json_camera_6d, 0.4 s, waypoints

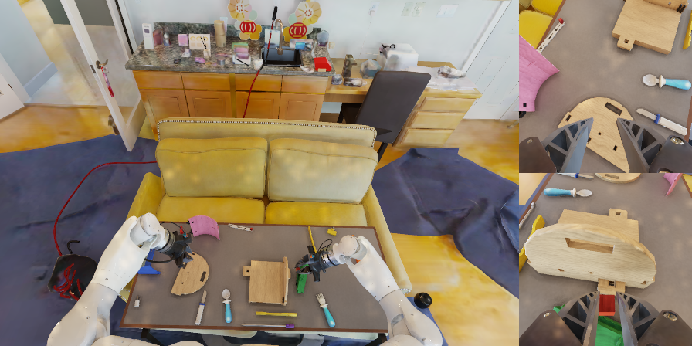R 171 421 1179, -66 49 57, -7 -80 60, 16. L -280 334 1095, 37 52 77, 33 71 -63, 25. Camera 1451, 3 -67 -74
{"right": {"position": [0.171, 0.421, 1.179], "rotation": [-0.747, -0.352, -0.565, -0.073, -0.800, 0.595], "gripper": 0.016}, "left": {"position": [-0.280, 0.334, 1.095], "rotation": [0.870, -0.484, -0.089, 0.329, 0.706, -0.627], "gripper": 0.025}}

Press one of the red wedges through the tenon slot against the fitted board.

{"right": {"position": [0.152, 0.417, 1.191], "rotation": [-0.704, -0.469, -0.534, 0.004, -0.754, 0.657], "gripper": 0.000}, "left": {"position": [-0.281, 0.332, 1.095], "rotation": [0.870, -0.484, -0.092, 0.327, 0.708, -0.626], "gripper": 0.026}}
